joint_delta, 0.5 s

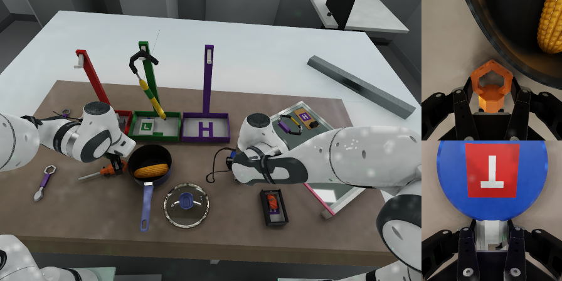R joints 17 7 12 -137 -4 144 43, 428 -152 18, 0 0 -100, -17 -99 0, 39. L joints -45 -4 32 -148 12 142 45, 423 354 20, -5 9 -99, -90 -44 0, 58. Camera 5 0 851, 57 -2 -82, 4 -100 5

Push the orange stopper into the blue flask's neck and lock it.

R500500500500500500500461 L516469502489513477430459
